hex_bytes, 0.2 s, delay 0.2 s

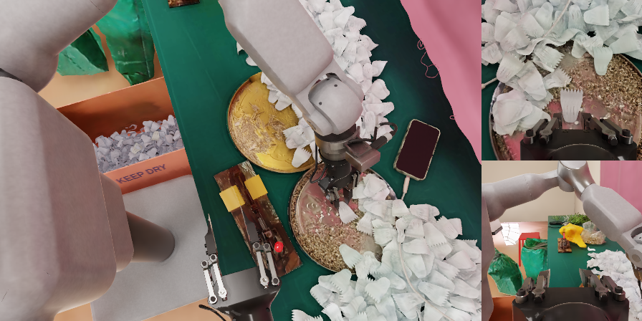R -20 441 61, -25 25 93, 97 1 26, 45. L 240 726 130, 28 86 -44, -85 0 -53, 26. Camera 744, 0 95 32, 100 0 0

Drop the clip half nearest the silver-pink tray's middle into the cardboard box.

8008008008008008007CD86A83B6AE800800800C82
